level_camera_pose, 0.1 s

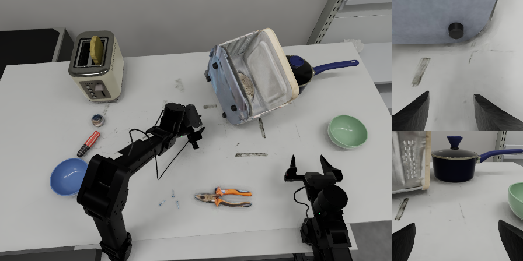R 362 780 303, 6 17 98, 100 -5 -5, 88. L 0 797 456, 61 58 53, 37 38 -85, 44. Camera 857, -2 88 47, 100 2 0
R590695326506517598600495495088 L500699364561558553537538415044

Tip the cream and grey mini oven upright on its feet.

L505699366562554557538542418043
